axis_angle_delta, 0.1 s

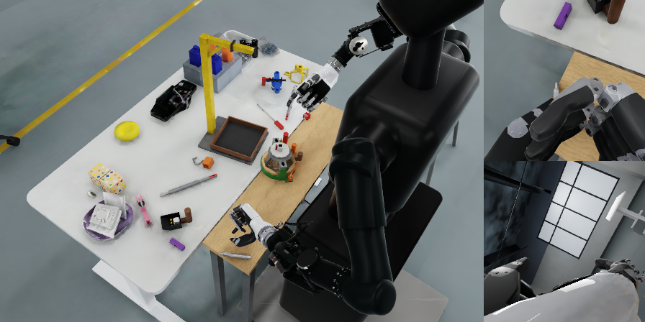R 306 -22 318, 5 96 27, 39 23 -89, 74, tips -14 98 193, -13 194 199, -26 128 150, -48 134 143, -69 139 137. L 235 353 75, 34 41 -85, 52 -83 -20, 22, tips 57 134 191, 60 179 201, 60 135 146, 80 139 136, 101 145 128. Camera -145 775 1143, 40 -48 -78, -77 -64 0

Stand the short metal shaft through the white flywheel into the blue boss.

right position: 0.0 0.0 0.0; gripper: 7.8; thumb: 0.0 0.0 0.0; index: 0.0 -0.1 0.0
left position: -1.5 0.2 -1.6; rotation: 0.00 -0.79 0.61 4.9; gripper: 3.0; thumb: 0.0 -0.1 0.0; index: 0.0 0.1 0.0
